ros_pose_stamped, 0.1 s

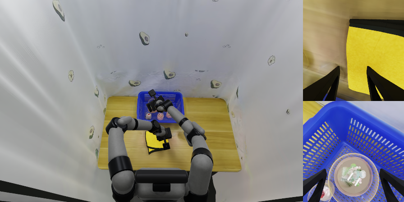R 606 36 89, 52 38 -76, 58 -81 -1, 89. L 355 -54 31, 3 -20 -98, -19 96 -20, 44. Camera -114 26 1293, 52 1 -85, 1 -100 -1
right_pose: {position: {x: 0.6058, y: 0.0359, z: 0.0888}, orientation: {x: -0.894, y: -0.286, z: -0.327, w: 0.108}}
right_gripper: {position: 0.0894}
left_pose: {position: {x: 0.3550, y: -0.0535, z: 0.0312}, orientation: {x: -0.097, y: 0.990, z: -0.101, w: 0.006}}
left_gripper: {position: 0.0441}

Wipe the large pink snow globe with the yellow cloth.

right_gripper: {position: 0.0900}
left_pose: {position: {x: 0.3548, y: -0.0536, z: 0.0312}, orientation: {x: -0.096, y: 0.990, z: -0.101, w: 0.006}}
left_gripper: {position: 0.0447}
